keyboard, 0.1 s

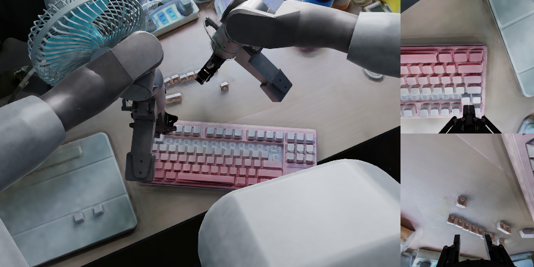R 15 920 519, -25 95 18, -60 -1 -80, 38. L -88 922 378, 0 100 0, -100 0 7, 0. Camera 986, 0 93 38, 100 0 0

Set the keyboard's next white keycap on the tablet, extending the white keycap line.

R> x1 L> a1
